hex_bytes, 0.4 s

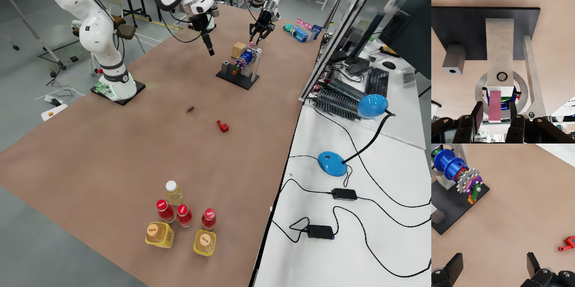R 7 486 905, 41 91 -4, 15 -12 -98, 86. L 275 544 1154, -37 65 -66, 86 -2 -50, 39. Camera 767, 5 83 56, 100 -6 0

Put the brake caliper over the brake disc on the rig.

7BD8CD8998538209DF0009C079565385C8A58B6940
